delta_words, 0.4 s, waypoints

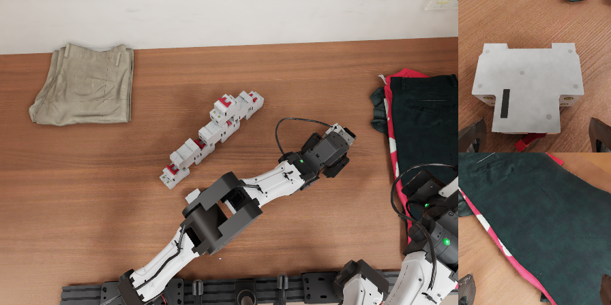R 453 703 182, 52 65 56, 74 -1 -67, 89. L 279 872 346, 53 66 53, 71 0 -71, 71. Camera 904, -1 93 36, 100 1 0

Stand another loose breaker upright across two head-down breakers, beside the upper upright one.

R right 0 close 1 L down 10 away 9 cw 1 close 1
